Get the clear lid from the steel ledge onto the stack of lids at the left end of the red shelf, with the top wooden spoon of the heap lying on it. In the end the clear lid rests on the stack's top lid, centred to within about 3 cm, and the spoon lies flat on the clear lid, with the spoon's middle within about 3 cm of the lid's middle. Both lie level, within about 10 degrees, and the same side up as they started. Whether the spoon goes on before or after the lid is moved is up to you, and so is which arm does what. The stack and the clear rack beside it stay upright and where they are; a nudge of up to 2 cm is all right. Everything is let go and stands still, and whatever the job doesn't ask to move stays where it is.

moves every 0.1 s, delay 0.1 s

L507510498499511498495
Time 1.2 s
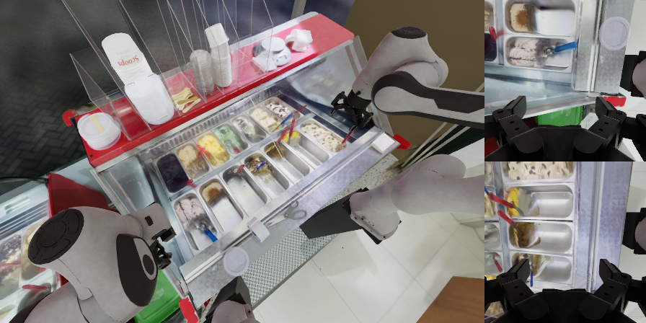C564 R600648367501600499558499418085e666564270 L439648257501600502561500420085e508564160

L514521496498521496495
L520531495497527494489
L519532496498531494493
L520532496498532493488
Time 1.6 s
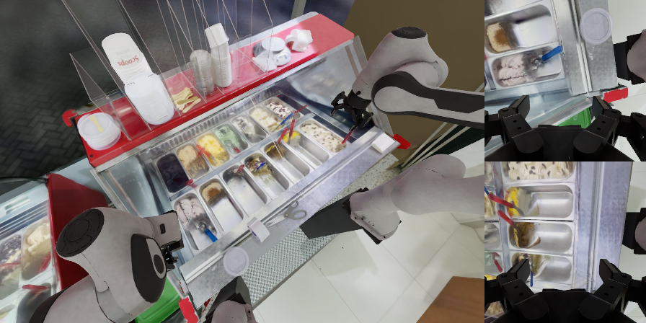C564 R600648367501600499558499418085e666564270 L446657255507600497531494405075e504564159

L519533495498532493493
L520533495497532494488
L520533496498532494493
L520532496498532494489
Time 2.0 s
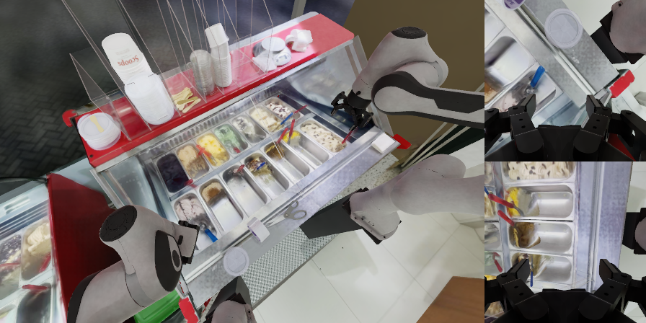C564 R600648367501600499558499418085e666564270 L455671252513598487480490402060e496561162

L519532495498532493493
L520533495497532494488
L520533496497531494493
L520533496497532494489
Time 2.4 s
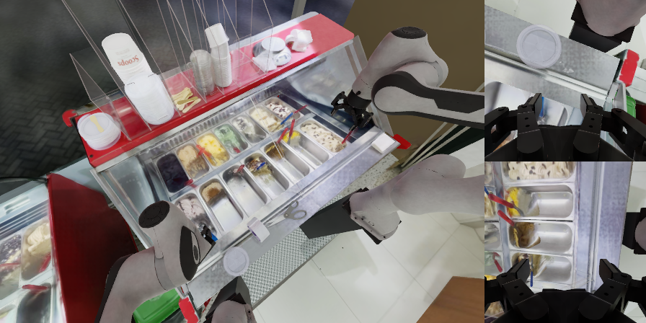C564 R600648367501600499558499418085e666564270 L464685250514596476435490424046e488558170

L519532496498532493493
L519532496498531494487
L519532495498530494492
L516527496498526495489
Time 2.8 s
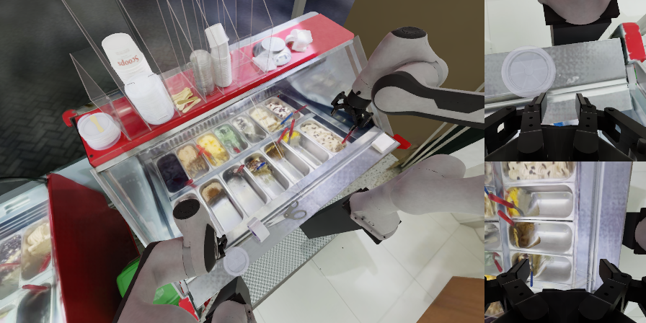C564 R600648367501600499558499418085e666564270 L473698247509594466407496464034e484556184

L513523498498521496495
L506511500499511498500
L502503501
L499498502
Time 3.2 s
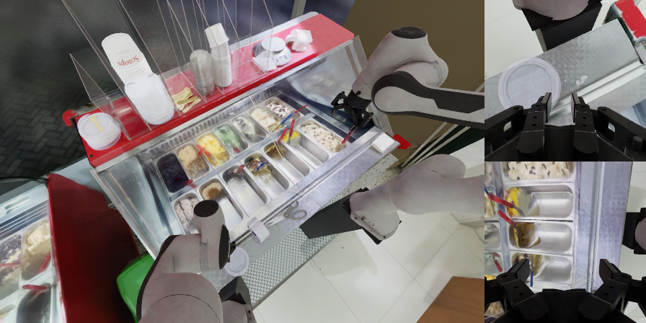C564 R600648367501600499558499418085e666564270 L477706246504593462401500488026e483556195

hold
hold
hold
L502508495500503500500
L503516491499506500500
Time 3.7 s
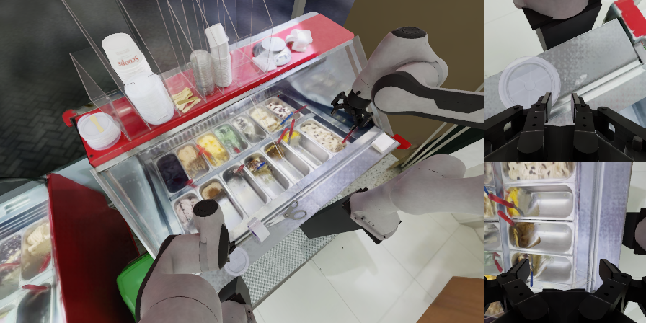C564 R600648367501600499558499418085e666564270 L477706246504593462401500489026e484556195

L504520490499507500500
L504517494500506500500
L503511496500505500500
L502507497
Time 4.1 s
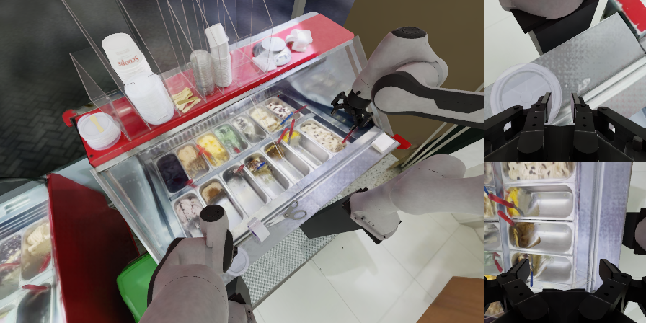C564 R600648367501600499558499418085e666564270 L479712243501592461400500498026e484557201

L501506499
L500507500
L501508499500501500500
L501508499
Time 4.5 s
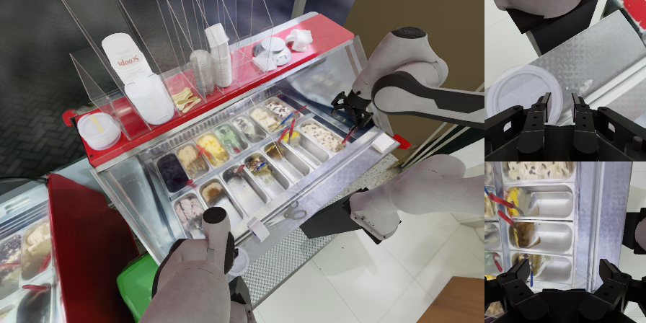C564 R600648367501600499558499418085e666564270 L479715242500592460400500500026e484557205

L502507500
L501507500
L501505500500501500475
L501502501500501500475
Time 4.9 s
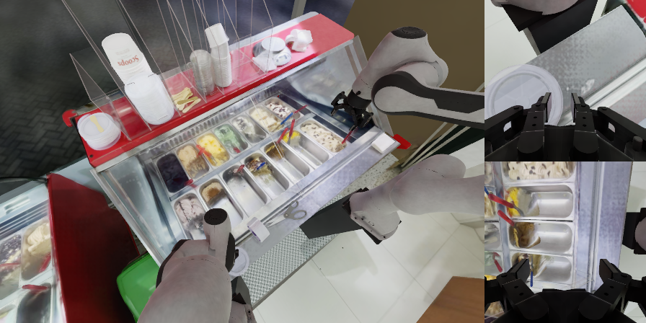C564 R600648367501600499558499418085e666564270 L479718241500592460400500500024e484558208

L501500501501500500478
L500500500501499500487
L501501500500499500493
L501501500500500500493
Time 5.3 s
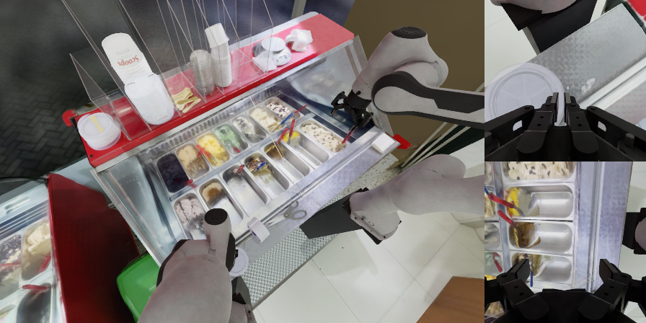C564 R600648367501600499558499418085e666564270 L479718241500592461400500501008e485558209

L500501500500500500493
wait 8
L500490500
L500479500
L492463506
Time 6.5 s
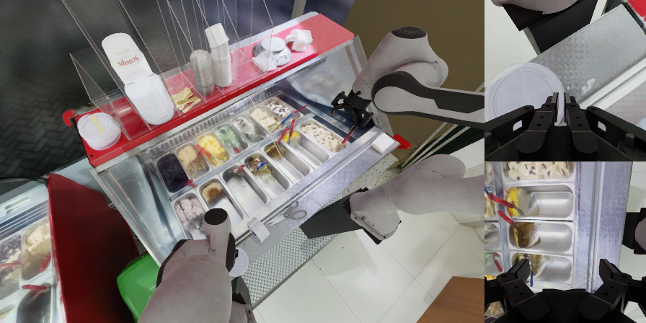C564 R600648367501600499558499418085e666564270 L479716241500592461400500501007e484558206

L482456513
L477462516500489500493
L479471515500478500493
L475471518500474499493
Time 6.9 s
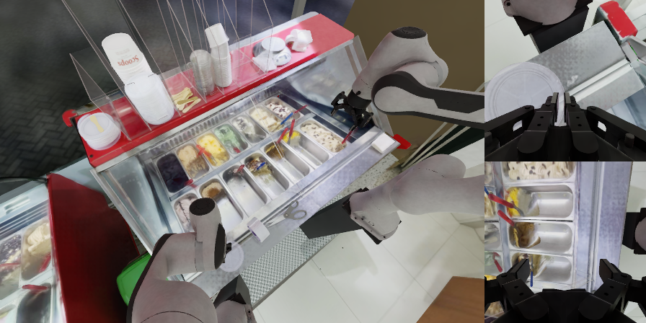C564 R600648367501600499558499418085e666564270 L473701247504592462401500488007e483556190

L470463524500473499493
L464453530500471499493
L462452531500471499493
L463453531500472499493
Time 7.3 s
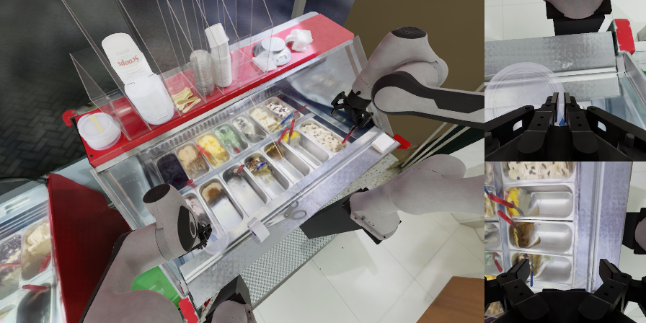C564 R600648367501600499558499418085e666564270 L459686258520593469415501448007e482556188

L463455530500472499493
L464456529500473499493
L463455529500473499493
L463454530500472498493
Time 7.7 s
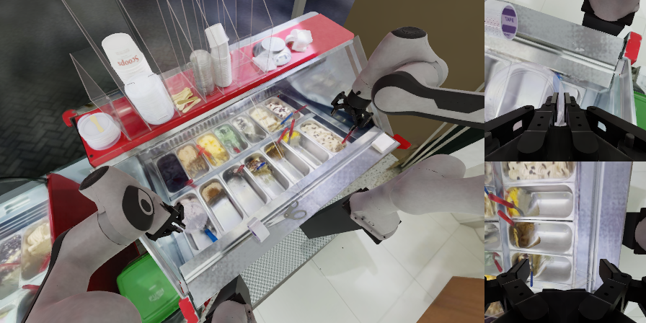C564 R600648367501600499558499418085e666564270 L443667271532593481444502417007e480556191

L463454530500472498493
L463454530500472499493
L462453531500472499493
L462453531501472499493
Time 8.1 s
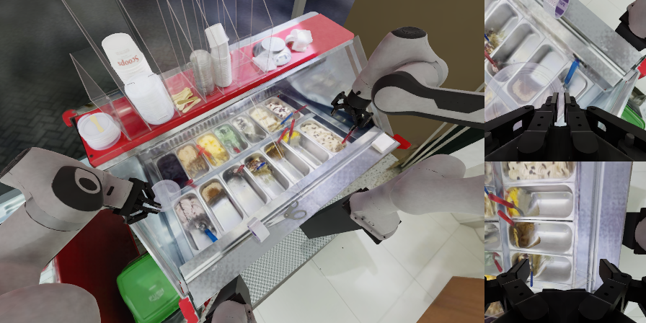C564 R600648367501600499558499418085e666564270 L427649284537593498485503401007e477557197

L462454530500472498493
L464456528500472498493
L465456528501473499493
L473466522501473499493
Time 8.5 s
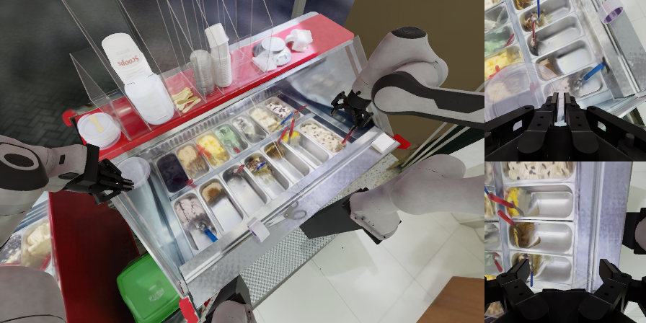C564 R600648367501600499558499418085e666564270 L411631297536592515528504404007e473558204

L481475516501472499493
L474477525500481500493
L464472537501490500493
L463478544499493499493
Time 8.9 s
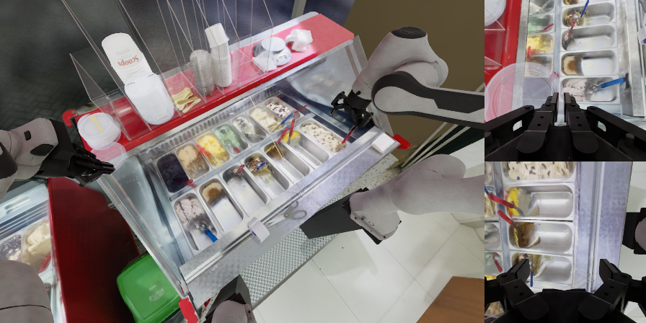C564 R600648367501600499558499418085e666564270 L399620308529592527558506419007e470560209

L469489541499493499493
L480492528500494499493
L484491520501495499493
L492493507500497499493
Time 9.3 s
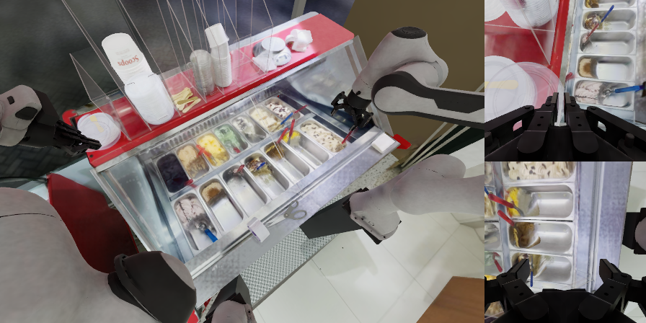C564 R600648367501600499558499418085e666564270 L387617324527592530566505425007e460569226

L498495501
L502495497
L501495497
L501496497
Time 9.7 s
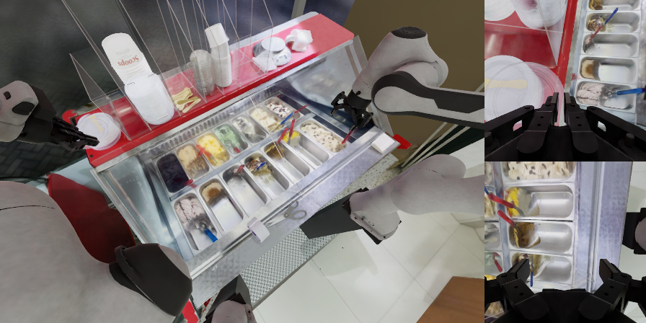C564 R600648367501600499558499418085e666564270 L386617326527592530567505426007e458571228

L501496497
L501497498
hold
hold
